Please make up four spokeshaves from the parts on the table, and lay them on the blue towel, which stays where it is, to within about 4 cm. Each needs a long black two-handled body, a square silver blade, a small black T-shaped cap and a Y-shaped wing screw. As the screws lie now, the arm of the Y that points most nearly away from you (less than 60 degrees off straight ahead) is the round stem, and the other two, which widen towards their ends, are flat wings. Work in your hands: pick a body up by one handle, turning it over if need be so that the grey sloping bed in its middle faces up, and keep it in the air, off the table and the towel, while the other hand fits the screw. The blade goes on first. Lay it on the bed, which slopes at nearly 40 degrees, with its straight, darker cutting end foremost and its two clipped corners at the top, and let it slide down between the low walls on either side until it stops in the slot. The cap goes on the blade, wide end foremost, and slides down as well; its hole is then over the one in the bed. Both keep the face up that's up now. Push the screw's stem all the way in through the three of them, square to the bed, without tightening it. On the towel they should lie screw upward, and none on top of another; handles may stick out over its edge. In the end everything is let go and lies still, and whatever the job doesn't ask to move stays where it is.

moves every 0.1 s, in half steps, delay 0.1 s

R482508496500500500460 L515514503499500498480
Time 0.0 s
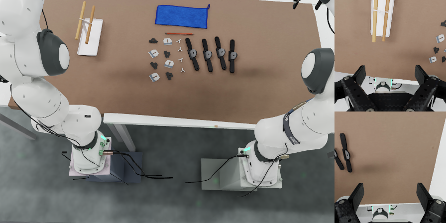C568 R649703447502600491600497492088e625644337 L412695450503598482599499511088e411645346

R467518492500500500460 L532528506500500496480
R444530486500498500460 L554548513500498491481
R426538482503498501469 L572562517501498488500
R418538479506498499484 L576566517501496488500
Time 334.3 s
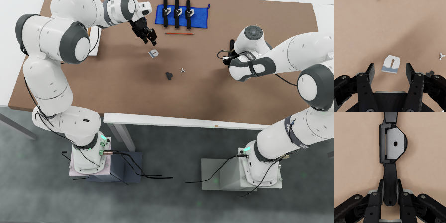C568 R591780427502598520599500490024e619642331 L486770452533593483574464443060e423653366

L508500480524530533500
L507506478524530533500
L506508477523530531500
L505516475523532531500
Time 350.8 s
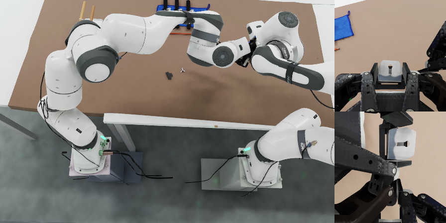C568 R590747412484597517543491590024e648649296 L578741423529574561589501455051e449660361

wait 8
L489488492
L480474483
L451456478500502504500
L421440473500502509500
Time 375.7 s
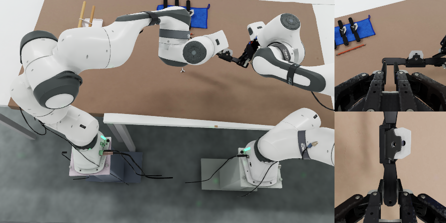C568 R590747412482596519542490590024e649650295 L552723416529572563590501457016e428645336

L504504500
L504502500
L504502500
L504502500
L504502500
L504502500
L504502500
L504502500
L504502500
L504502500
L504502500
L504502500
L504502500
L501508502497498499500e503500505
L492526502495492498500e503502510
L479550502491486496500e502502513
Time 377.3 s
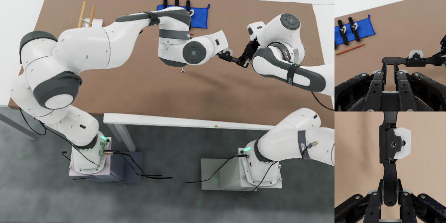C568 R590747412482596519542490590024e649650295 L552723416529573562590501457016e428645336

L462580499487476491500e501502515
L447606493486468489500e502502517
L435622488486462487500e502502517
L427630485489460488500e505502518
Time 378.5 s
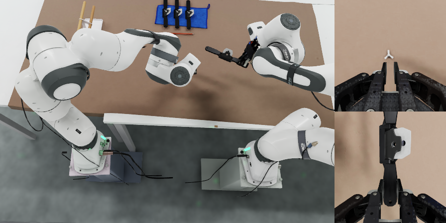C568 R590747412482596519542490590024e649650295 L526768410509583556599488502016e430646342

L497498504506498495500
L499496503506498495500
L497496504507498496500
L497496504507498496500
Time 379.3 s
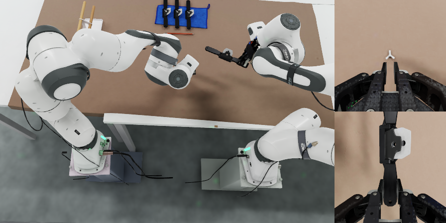C568 R590747412482596519542490590024e649650295 L525768410510581558599485504016e430646342

hold
hold
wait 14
R502498504493496499490 L502496508483500502500
R503498505485492501490 L504496516469500505500
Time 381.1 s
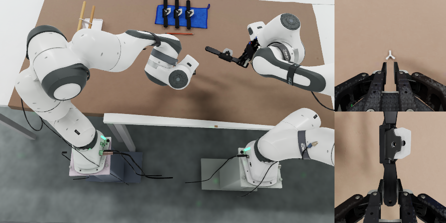C568 R590746412482596519542490590024e649650295 L525768410510581558599486504016e430646342

R502498508479488502490 L506496524454502508500
R497500513476484506490 L510496533449502506500
R491506518474482506490 L514502536446502505500
R489510519471482506490 L516510535445502506500
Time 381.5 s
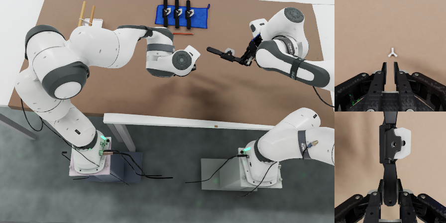C568 R592744411480597510537498593024e650649298 L524766412505593537599492508016e430647343

R488512520471482504490 L523522531443502507500
R488512520470482502490 L531532529442504505500
R489512522470482502490 L535546529448504504500
R489512522471482504490 L539558527455502500500
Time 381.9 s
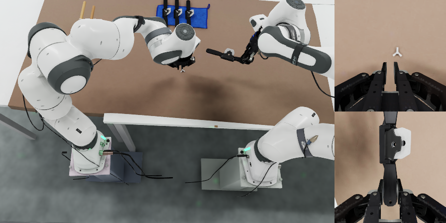C568 R592744412478597499531509595024e649647305 L522766414500599517600499509016e432648347

R490512521472482503490 L538564521468502498500
R490512521475484504490 L534564514478502496500
R489512519479486502490 L531556509484502495500
R491510518479486502490 L526544507487502493500
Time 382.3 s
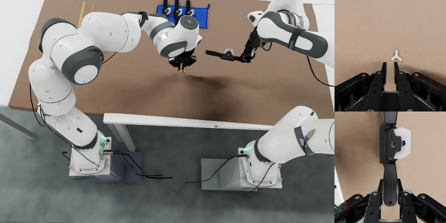C568 R592744413477596486524520595024e645645313 L524773416497600505600503509016e437652355

R491510518477486503490 L525536510489502492500
R490510516481488503490 L526528511491502491500
R492510520479488504490 L526528511493502490500
R491512518479486502490 L527532513493502490500
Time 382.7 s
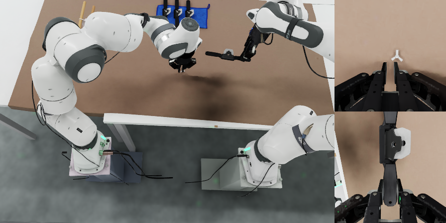C568 R592744414476594476518528594024e640644320 L524776416496600503600504509016e438653358

R491512518481488503490 L525532514493502490500
R493510522479486502490 L525530514493502490500
R493510522477486503490 L523526515493502490500
R492510520480488501490 L523522515494502492500
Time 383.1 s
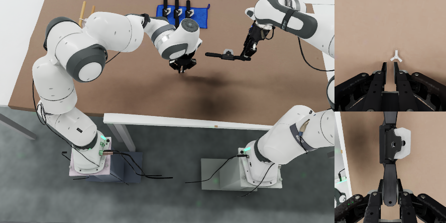C568 R592743414476591467513537592024e635643325 L524778415496600503600504509016e439654358

R493512522488492499490 L523520515494500492500
R491514518493494499490 L523518515494500492500
R489512510494496501490 L520518512494500492500
R490508507495496503490 L515514508495500494500
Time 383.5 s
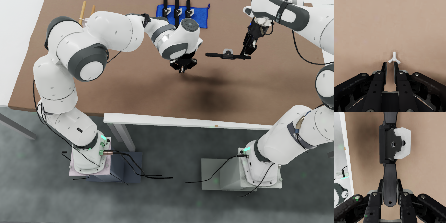C568 R593744416478590463511540591024e630643330 L526779417498600502600502508016e439654360

R490508507495496503490 L511508503
R493508508 L506500499
R496508506 L502496495
R498508505 L497496495
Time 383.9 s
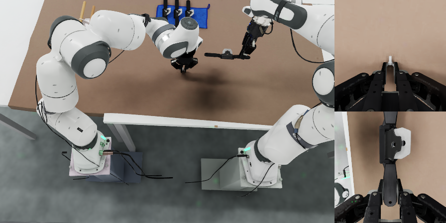C568 R592744417478589461509542591024e628643331 L527780418500600500600500509016e440656362

R499504503 L495496496
L495496498
R501496497 L495496498
R501496497 L495496498
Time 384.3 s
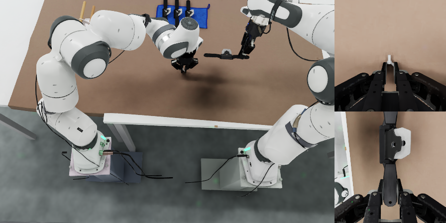C568 R591745417479589460509542590024e627643333 L528780417500600500600500508016e440656362

R500496496 L495496498
R500498496 L495496498
R500498496 L495496498
R500498496 L495496498
R500498496 L495496498
R500498496 L495496498
R500498496 L495496498
R500498496 L495498498
R500498496 L495498498
R500500496 L495500498
R500502496 L495500498
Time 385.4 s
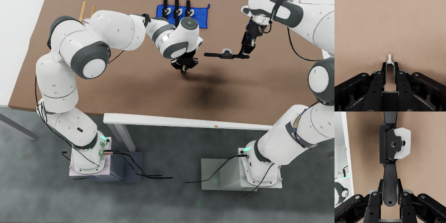C568 R591744417478589461509542590024e627643333 L527780417500600500600500508016e440655361

R500502496
R500504496
hold
L501502502
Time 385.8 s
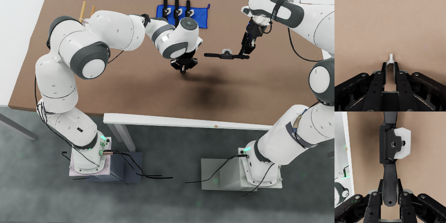C568 R591744417478589460509542590024e627643332 L527780417500600500600500508016e440655361

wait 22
L503502501
hold
hold
hold
hold
hold
L503500501500500500520
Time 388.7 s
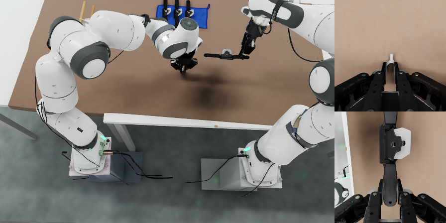C568 R591745417478589461509542590024e627643332 L527780417500600500600500508016e440655361

L503500501500500500520
L501500502500500500519
L501500502500500500506
hold
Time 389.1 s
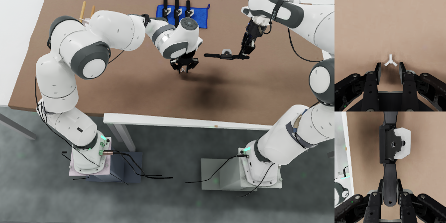C568 R591745417478589461509542590024e627643332 L527780417500600500600500508036e440655361

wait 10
L497504499
L497506499
L497508499
L499510498
L499508498
L500506500
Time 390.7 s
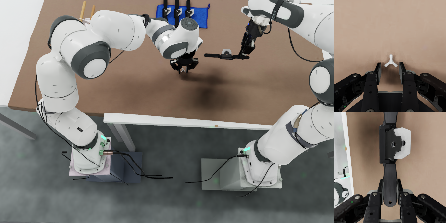C568 R591745417478589461509542590024e627643332 L527781417499600499600501509036e440656362

hold
hold
L501502502502500499464
L501502502502500499464
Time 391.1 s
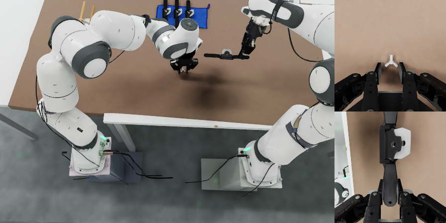C568 R591745417478589461509542590024e627643332 L527782417499600499600501508035e440656362

L501502502502500499465
L501502502502500499477
L501502502502500499477
L501502502502500499477
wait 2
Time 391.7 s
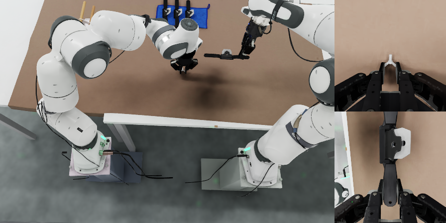C568 R591745417478589461509542590024e627643332 L527782417500600499600500509023e440656362

hold
hold
hold
hold
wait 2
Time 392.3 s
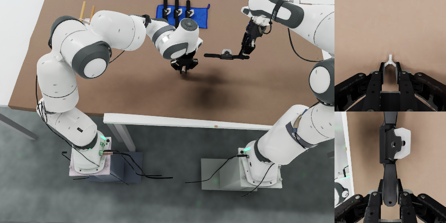C568 R591745417478589461509542590024e627643332 L527782417500600500600500509023e440656362

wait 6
L497480499
L497458499
L496420497485498492490
L498382496470494486490
L499356494456494480490
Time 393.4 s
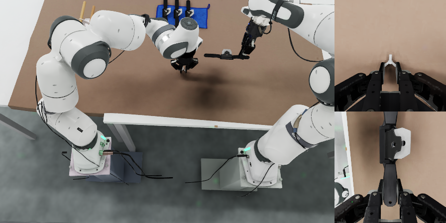C568 R591745417478589461509542590024e627643332 L527779417501600498599499510023e440655362

L504346494451494475490
L515354490448496473490
L528364485447496471490
L544374484446498469490
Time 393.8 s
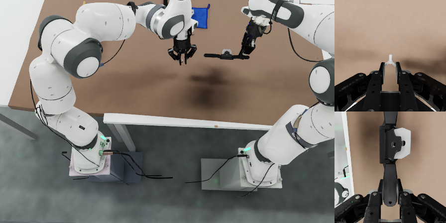C568 R591745417478589461509542590024e627643332 L526759418512596474598493519023e434653361

L553380484445498467490
L565386487444498466490
L572392492443498464490
L579396496443498464490
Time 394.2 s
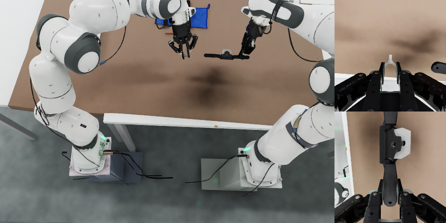C568 R591745417478589461509542590024e627643332 L530745416524585453595488527023e433655365

L582396498442498462490
L588396500442498462490
L590392501442496462490
L596392503442496462490
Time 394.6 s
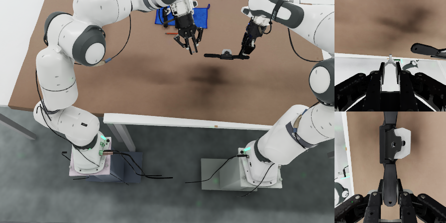C568 R591745417478589461509542590024e627643332 L540736416536567436592484535023e435662375

L597390505442494462490
L603398508442494462490
L605404512444494461490
L580418511456496466490
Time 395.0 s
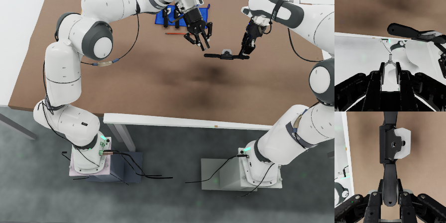C568 R591745417478589461509542590024e627643332 L553728415547545424588483544023e439671384

L579434514458496465490
L584442515458496465490
L577444515461496468490
L573466515467498470490
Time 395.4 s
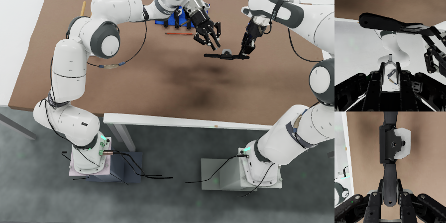C568 R591745417478589461509542590024e627643332 L564728415552528419585485550023e443682391

L565480516472498472490
L557484520475496472490
L547476521480496474490
L537470524485496476490
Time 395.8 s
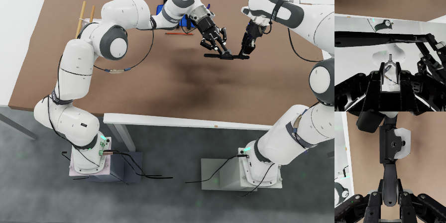C568 R591745417478589461509542590024e627643332 L571735414553518417585486551023e447691395

L529464526489496479490
L523460527492496479490
L519458524494496480490
L516460523494496480490
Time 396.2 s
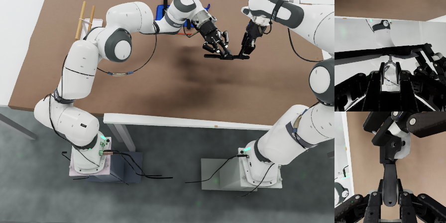C568 R592745417478589461509542590024e627643332 L574739415554514417584487552023e450698396

L515460521495496482490
L515464521495496482490
L515466524497496481490
L515466524497496481490
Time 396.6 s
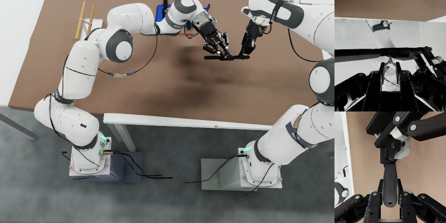C568 R592745417478589461509542590024e627643332 L574741414553514417584487552023e450699396

L513462525497496481490
L513460525497496481490
L511456526499496480490
L511454526499496480490
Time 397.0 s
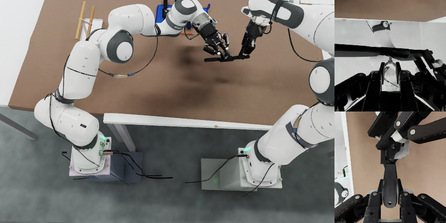C568 R592745417478590461509542590024e627643332 L575742414553513416584488552023e451700396

L509454527499496480490
L509454527499496480490
L509456522498496483490
L505464513495498487490
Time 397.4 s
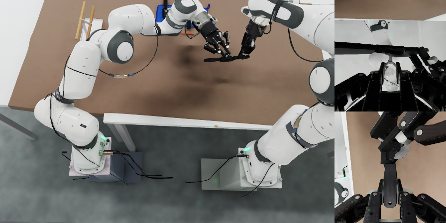C568 R591745417478590461509542591024e628643332 L576740416555512417583484553023e451701397

L500476504495500491490
L496486500497500495490
L493494499
L492498497
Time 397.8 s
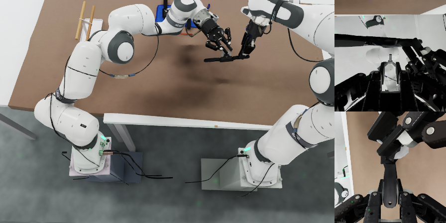C568 R591745417478590461509542591024e628643332 L577736418557508418582480554023e451702397

L494500496
L495500496
L497502495
L497502495
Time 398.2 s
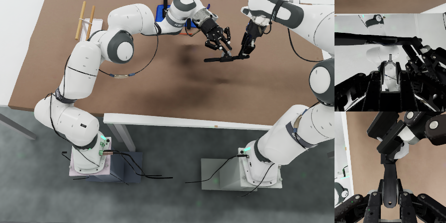C568 R591745417478590461509542591024e628643332 L576736418556508418582480554023e451702397

L498502496
hold
hold
hold
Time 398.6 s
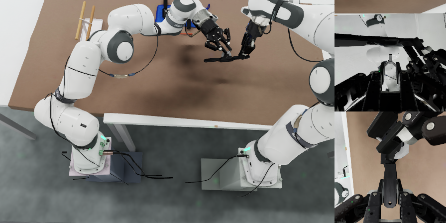C568 R591745417478589461509542590024e628643332 L576737417556508418582481554023e451702397

hold
L499500498501498497490
L496502497500498496490
L496506497499496494490
L497508499498494492490
L499508498500494491490
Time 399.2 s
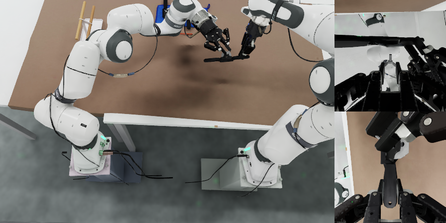C568 R591745417478589461509542590024e628643332 L575737417557506418581479554023e450701398

L499508498500494491490
L501508497500494491490
L501508497500492491490
L502508499500492491490
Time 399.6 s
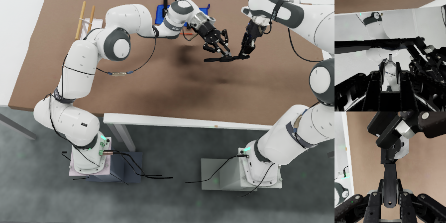C568 R591745417478589461509542590024e628643332 L575738416559501419578474557023e448700398

L501508497500494491490
L503508501500494496490
L505508502
L507510505
